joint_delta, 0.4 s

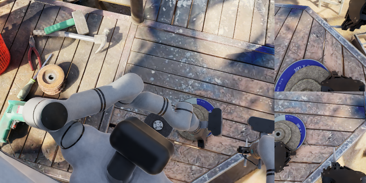R joints 33 83 -114 -75 -119 -75 178, 370 -299 63, 14 6 -99, 42 -91 0, 9. L joints -83 -128 147 36 109 41 -188, 335 -146 16, 19 -34 -92, -88 -48 0, 0. Camera -74 -106 1360, 29 21 -93, 58 -81 0

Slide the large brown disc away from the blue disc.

R500500500500500500500491 L467513515438408540541500
